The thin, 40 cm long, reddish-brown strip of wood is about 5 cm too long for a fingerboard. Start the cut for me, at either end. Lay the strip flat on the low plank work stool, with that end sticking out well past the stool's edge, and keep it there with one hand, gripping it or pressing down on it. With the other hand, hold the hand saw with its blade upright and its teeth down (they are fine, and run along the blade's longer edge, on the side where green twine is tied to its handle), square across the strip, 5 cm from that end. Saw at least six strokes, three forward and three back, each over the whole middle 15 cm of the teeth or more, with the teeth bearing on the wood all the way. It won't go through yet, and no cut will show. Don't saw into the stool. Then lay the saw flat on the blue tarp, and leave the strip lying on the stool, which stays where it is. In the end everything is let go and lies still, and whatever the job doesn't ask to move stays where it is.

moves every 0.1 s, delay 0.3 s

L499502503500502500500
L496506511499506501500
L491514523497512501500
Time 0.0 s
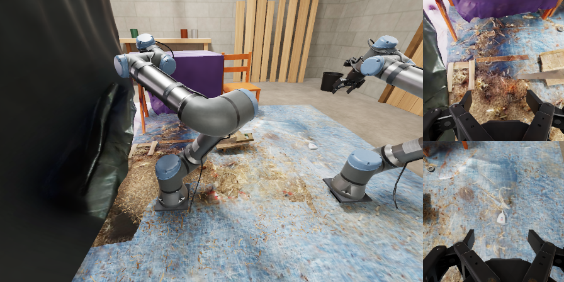C532 R693576506497588547600499507087 L427576488496588547600501508088

L488523536496519502500
L486533547495525502500
L488544557495530503500
L492556564495533503500
L498568567496536502500
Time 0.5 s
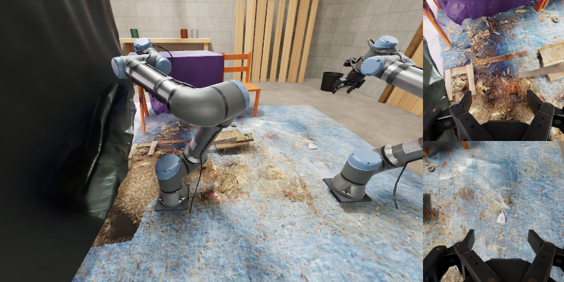C532 R693576506497588547600499507087 L423584499504590543599503486088

L506579568496538501500
L514589566497539501500
L523597562497539501500
L530601554498538500500
L535601544499536499500
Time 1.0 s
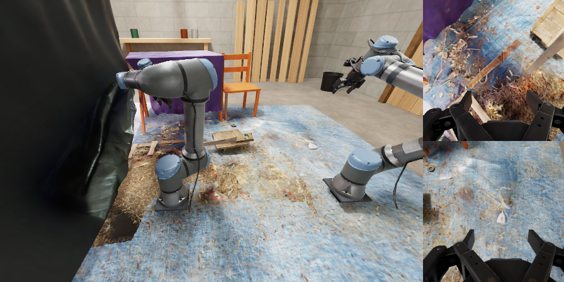C532 R693576506497588547600499507087 L422612526520593530579503439088

L537597534499533498500
L537589524500529498500
L533575517500523498500
L527557509500517499500
L517535505500511499500
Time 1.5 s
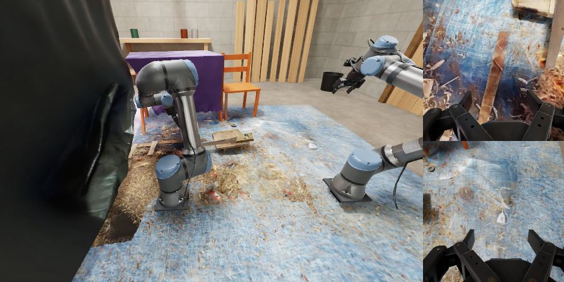C532 R693576506497588547600499507087 L438661548535593510528500404088

L507516502500505500500
L501504501
hold
hold
hold
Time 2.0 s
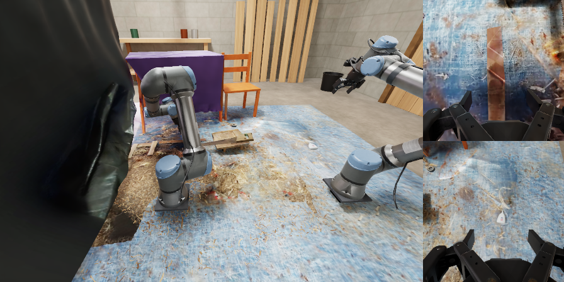C532 R693576506497588547600499507087 L445677550537593505512500401088

R499500501
R497502504500497498500
R493503508500494497500
R489506512500490495500
R485508515499487493500
R481510519499484491500
R478512522499482489500
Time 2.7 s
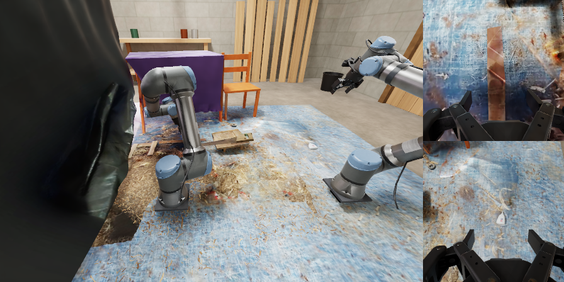C532 R691577508497588547599496514087 L446677551537593505512500401088

R474513525500479489500
R470516526500476487500
R465518527500474486500
R461521527500472485500
R458523527499471484500
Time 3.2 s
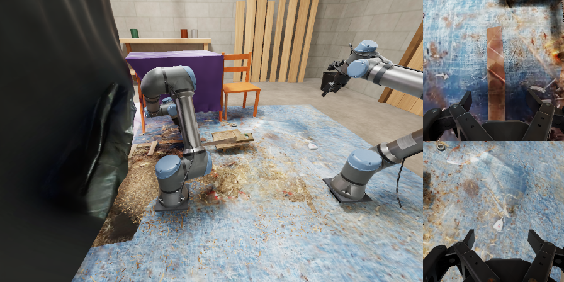C532 R680582518497589545588481543087 L446677551537593505512500401088

R455526526499469483500
R451527524499468483500
R448529523500466483500
R446531520500465482500
R444533518500464481500
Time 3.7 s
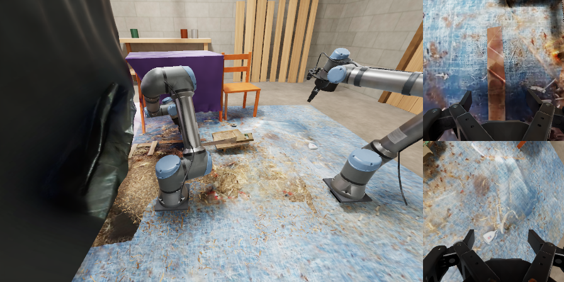C532 R660593530499590544551463578087 L446677551537593505512500401088

R442535514500464481500
R441536511500464481500
R441536507501464481500
R442538504500465481500
R442538501500465481500
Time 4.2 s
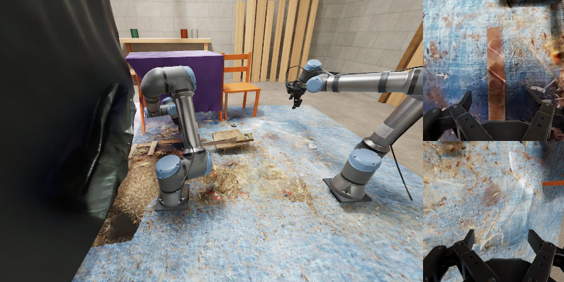C532 R634608537501590544489456589087 L446677551537593505512500401088

R443539498500466481500
R445538495501466482500
R448537492501467482500
R451537489501469483500
R454536487501471484500
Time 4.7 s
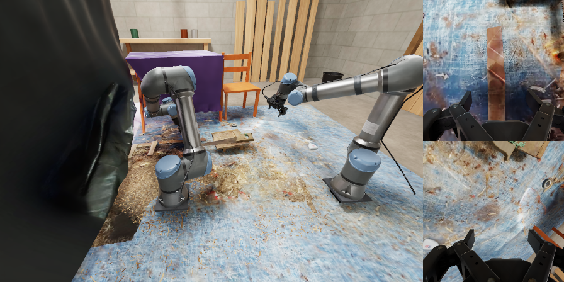C532 R607626537503589546432468566087 L446677551537593505512500401088

R458534487501473485500
R462532486501474485500
R466530486501476486500
R469526487501479488500
R474523488500482490500
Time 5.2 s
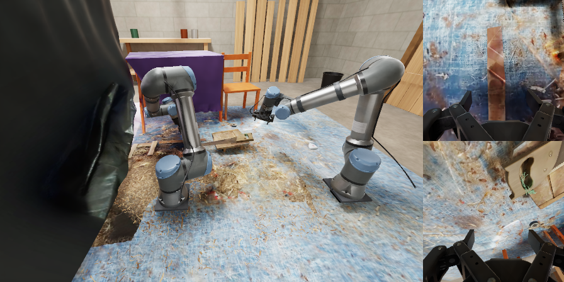C532 R587642532503587549404489526087 L446677551537593505512500401088

R479520489500485491500
R483516491501488493500
R488511493501491495500
R493507496500495497500
R498504498
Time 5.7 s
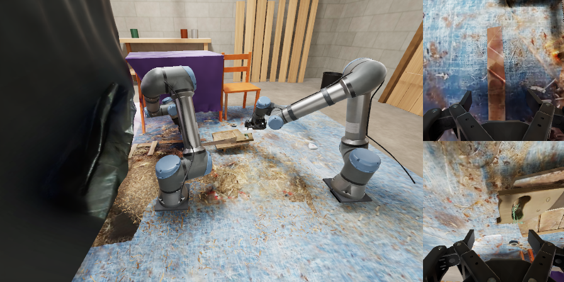C532 R575652526504586550400505498087 L446677551537593505512500401088

R499502499
hold
hold
hold
hold
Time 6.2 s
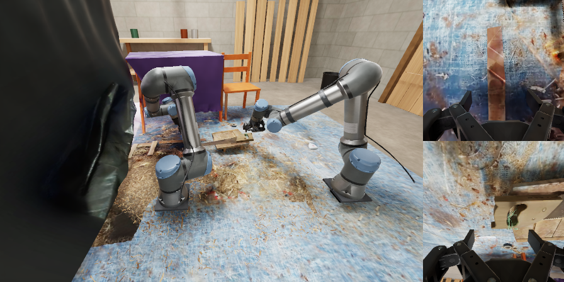C532 R574654525504586551401508493087 L446677551537593505512500401088

R500506503500500500463 L500506500500500500475
R500511505500500500463 L501511500500500500475
R501515507500501501465 L501515500500500500476
R502515507500501501482 L501516499500500500493
R503516507 L500516499
R502515507 L501516499
R502510504 L500510499
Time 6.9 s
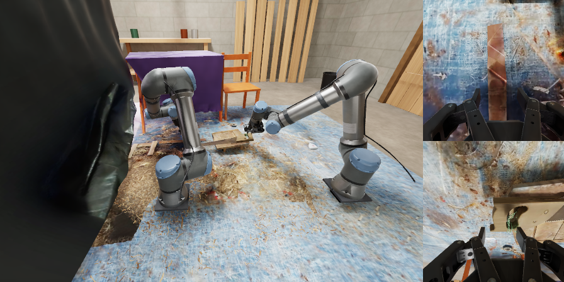C532 R573658527503586551400507494053 L446681551537593505512500401063

R502509505 L501510499
R501509506 L500511499
R502511507 L500514499
R501510506 L500512499
R501509506 L500510499
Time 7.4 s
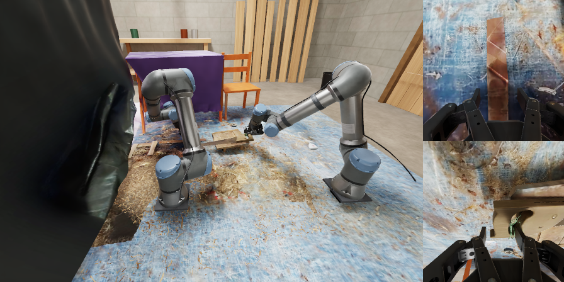C532 R574664529503586550400507494051 L446687551537593505512501401063

R501509505 L500509499
R501507505 L500508499
R501507505 L500507499
R501506505 L500505499
R500505504 L500504499
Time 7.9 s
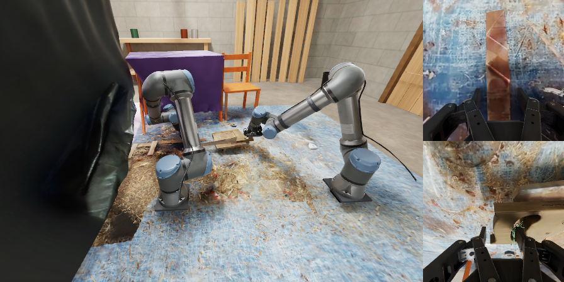C532 R574667532503586550400507494051 L446691551537593505512501401063

R500503502 L500503499
R500502502 L500502499
R500501501500501500460 L500501499500500500460
R501501501500501500460 L500500499500500500460
R501500500500501500460 L500500499500500500460
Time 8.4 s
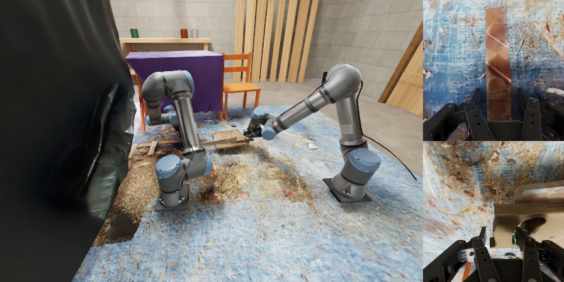C532 R574670533503586550400507494051 L446693551537593505512501401063

R501500500500500500462 L500500499500500500460
R501500500500500500462 L500500499500500500460
R501500500500500500462 L500500500500500500460
L500500500499500500460
hold
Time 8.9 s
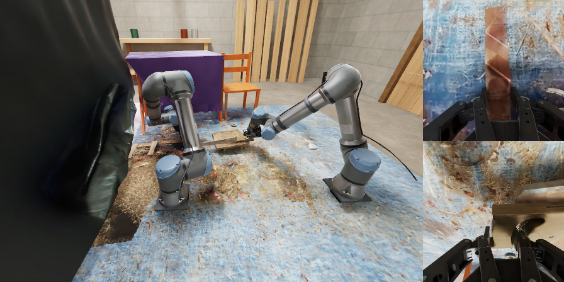C532 R574670533503586550400507495039 L446693551537593505512501401043

hold
hold
hold
R500496500 L501494500
R501492501 L501488500
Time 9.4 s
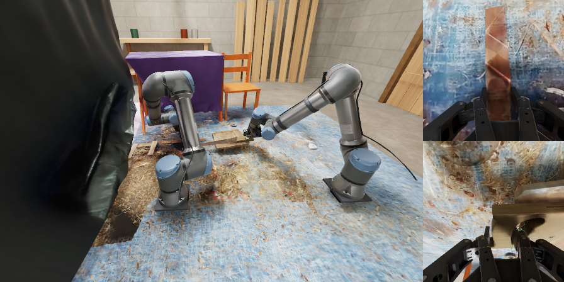C532 R574670533503586550400507495039 L446693551537593504512500401043

R501490501 L500485500
R500489501 L500483501
R500488501 L500483501
R501489501 L500483501
R503489501495500501490 L501484501501499500490
R504489501490501501490 L501483501
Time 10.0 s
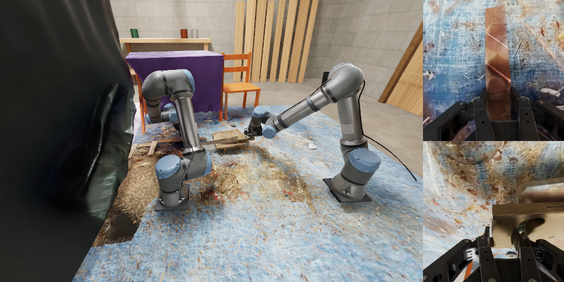C532 R576667533504586550400508495039 L446689550537593504512499401043

R504488501488501501490 L502483500
R504489501488501501490 L502483499500499499490
R506489501487501502490 L502482500
R506489502488501502490 L502483501
R507488501488501502490 L502484501501499500490
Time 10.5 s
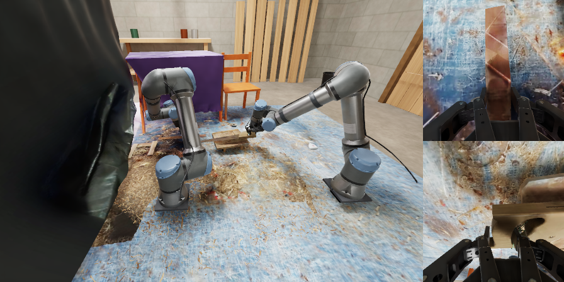C532 R579663533505592538400507495039 L447681550537593505513500401043

R508488502488500501490 L503483501
R509488502488500501490 L503483500501498500490
R509489502488500501490 L503484499
R510490502488501501490 L503485500
R511490503488501501490 L504485499500499499490
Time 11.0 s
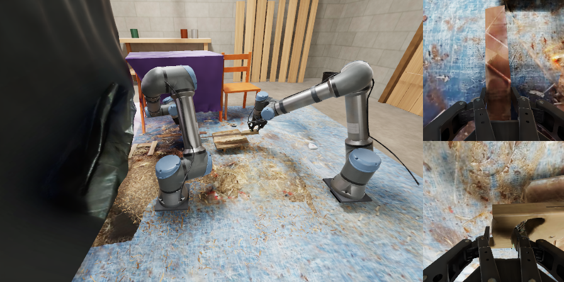C532 R583659534504598518400505495039 L448675550537593506515500401043

R507494502492501501490 L502489500
R503496501495500501490 L501491501
R501498501497500501490 L500494501
R502498501497500501490 L501493501
R502498501497500501490 L501494500
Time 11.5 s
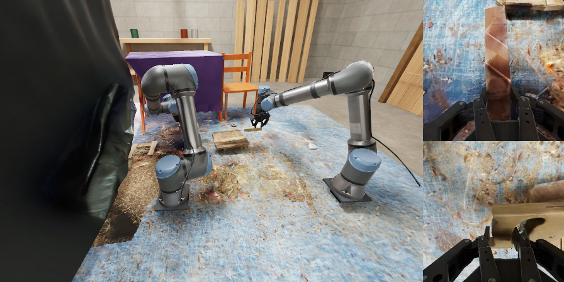C532 R588655534503600502400503496039 L449670550538592506516500401043

R502498501 L501494500
R501497502498500500490 L501494501
R501498501498500500490 L501494501
R500498501 L501495501
R500499501498500501490 L500495500
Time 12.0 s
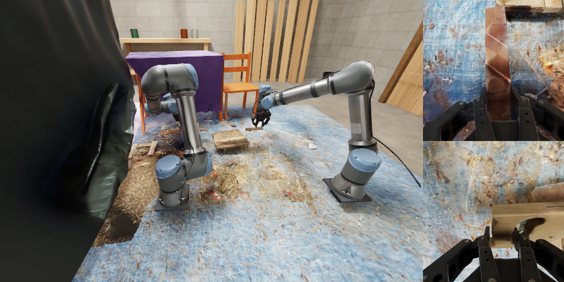C532 R590654534503600498400502496039 L449668550538592506516500401042

R500498501 L501495500
R500498501498500501490 L501495500
R500498501498500500490 L501496501
R500498501 L501496501501499500490
R500498501498500500490 L501495501
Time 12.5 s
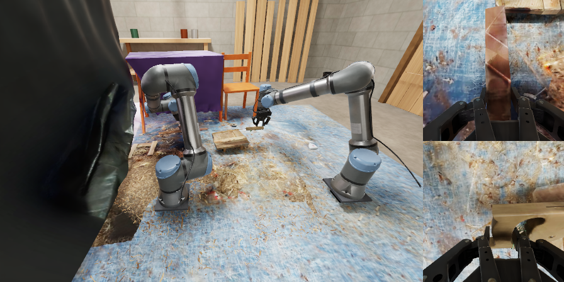C532 R591654534502600495400502496039 L450667550538592507516500401042

R501499501 L501495500
R501498502498500501490 L500496500
R500499501 L501496500
L501497500
L500497500
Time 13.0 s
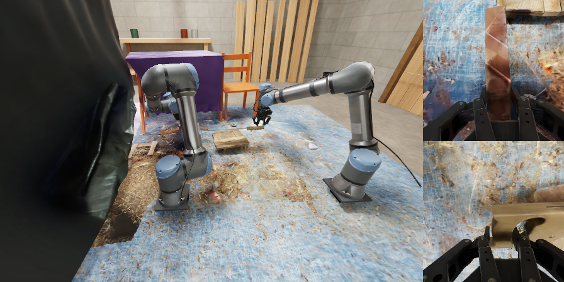C532 R592653534502600492400502496039 L450666550538592508517501402042

L500497500
L500497500
hold
hold
hold
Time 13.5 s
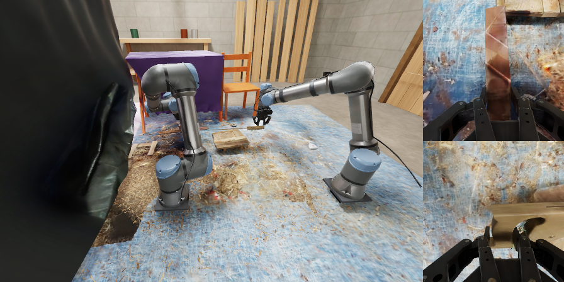C532 R592653534502600491400502497039 L450666550538592508517501402042

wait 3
R500501500499501500490
R499504498498505502490
R499509495497511505490
R499513492495517508490
R498515489493521510490
R497514488492524512490
R498514485490527513490
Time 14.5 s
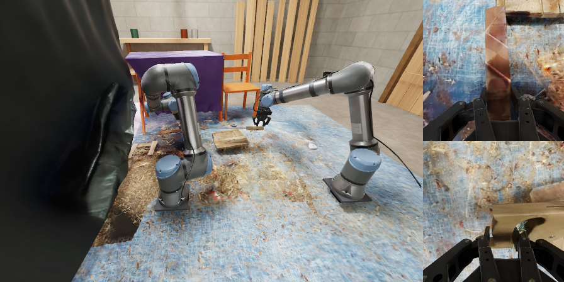C532 R591655533497599488400497505039 L450665550538592508517501402042

R499511483488530514490
R500508481485531515490
R501504479483531516490
R503499478481529516490
R505494476479528515490
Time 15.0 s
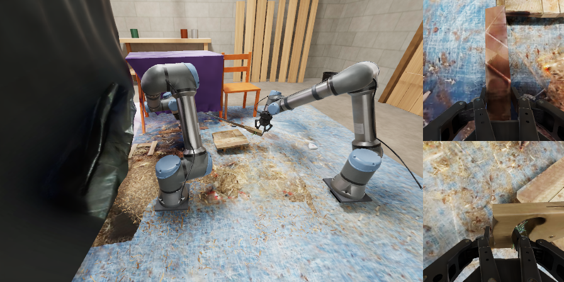C532 R589662526467592479416482552039 L450665550538592508517501402042

R507489475478526514490
R510485474478524514490
R511482474479521513490
R513481474480518512490
R513481475481514511490
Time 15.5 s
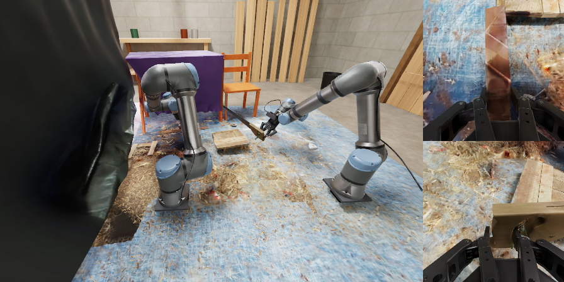C532 R591660516439574473448488585039 L450665550538592508517501402042

R513481478483511510490
R512483481486509508490
R510487485489506505490
R506492491494504503490
R502495496498501502490
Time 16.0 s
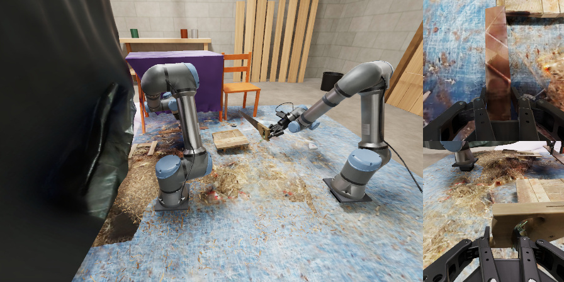C532 R597651504419551471472511595039 L450665550538592508517501402042

R501498499
hold
hold
hold
hold
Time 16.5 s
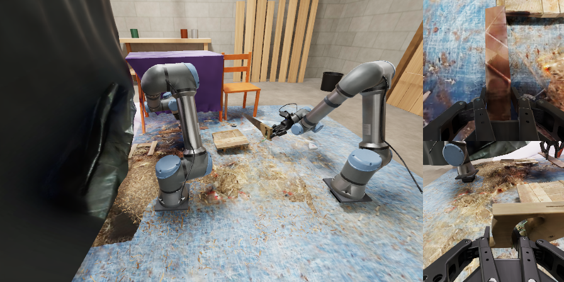C532 R598649502417547470475515596039 L450665550538592508517501402042

L507501501
L526502503500499501490
L554504505
L581506504500498502490
L602507500500497502490
L618508492500496501490
L627508481501496500490
L629506471501496499490
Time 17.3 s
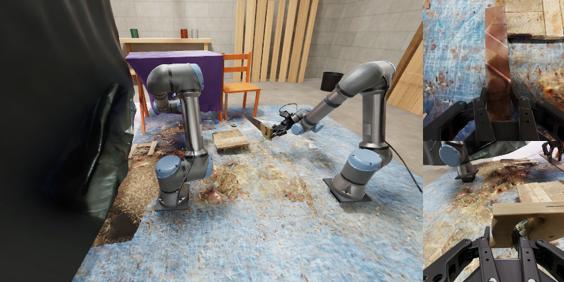C532 R599649502417547471475515596039 L476666552536593509520502402042

L624505461501496498490
L612504456501497497490
L594503455501497496490
L571502462500498497490
L544502474
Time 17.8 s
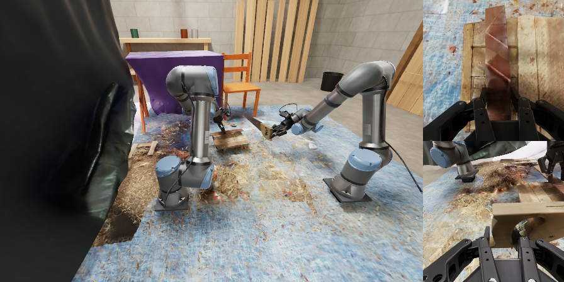C532 R599649502417547470475515596039 L533668539537592514526504404042

L519503488
L505502497
L500502500
L500502500
hold
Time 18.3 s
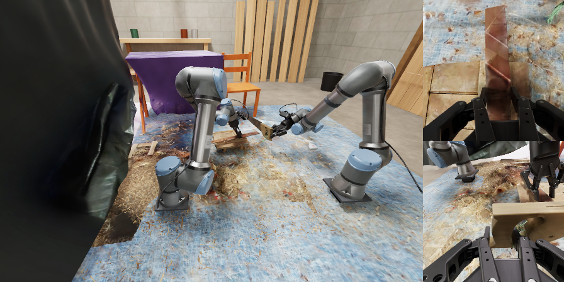C532 R599649502417547470475515596039 L553668528539591514528503404042

hold
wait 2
R496504499500500499490 L501504500
R493507497 L501507500
R491510497 L501508499
R492510497500500498490 L500508499
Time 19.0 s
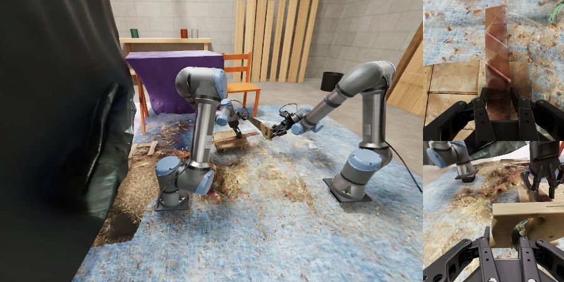C532 R598649502417547471475515596039 L553668528539591514528503404042

R492510498 L500507498
R493508498 L500507499
R495506499 L500505498
R496505499 L500504499
R496506499 L500502499
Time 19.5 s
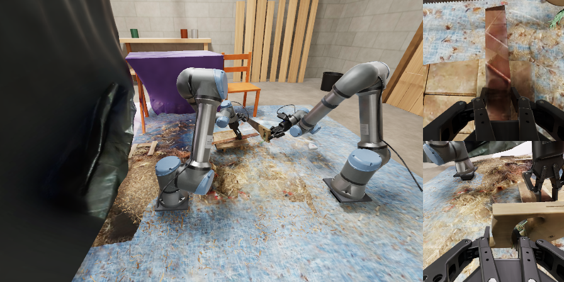C532 R595653501418549471475516596039 L553671529539591515528503404042

R495506498500500499490
R495506498 L500501499
R496506499
R496506499500500499490 L500502499
R497505499
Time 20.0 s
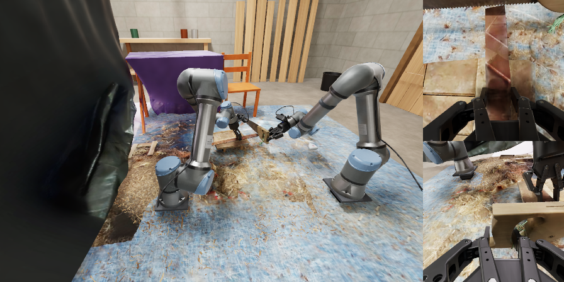C532 R593655500418549471475516596039 L553672528539591514528503404042

R496504499
R497504500
R497504499
R498503500501499499490
R498503500 L500501500
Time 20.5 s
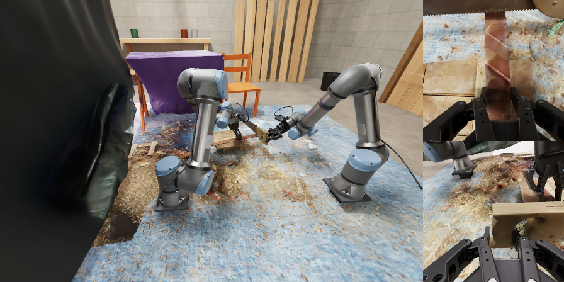C532 R591656499418550471475516596039 L553673528539591514528503404042

R498503500
R497502500
R497503500
R497503500
R497503500 L500501500
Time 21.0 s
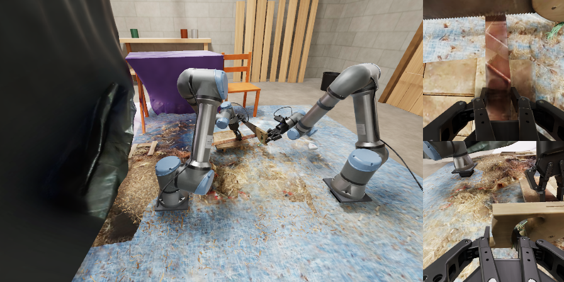C532 R591657499419551470474515595039 L553673528539591514528503404042

R497503500
R498503500 L500502500
R499502500 L500502500
hold
hold
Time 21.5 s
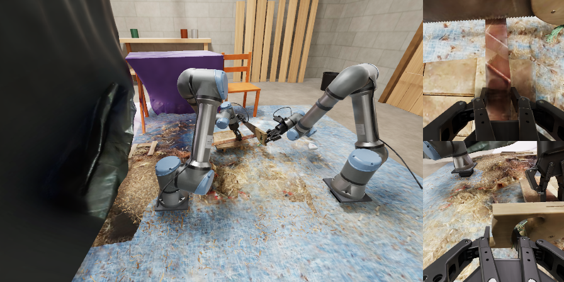C532 R590658499419551470474515595039 L553673528539591514528503404042

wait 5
R500503500
R500505499
R499506498
R499506498
R500506498
R500506498
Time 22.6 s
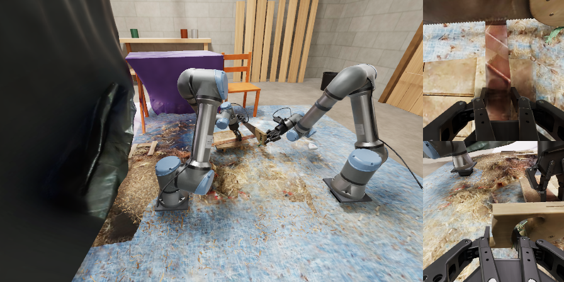C532 R589659499419551470474515596039 L553674528539591514528503404042

R500505498
R500504499
R501503499
R500503499
R500504499
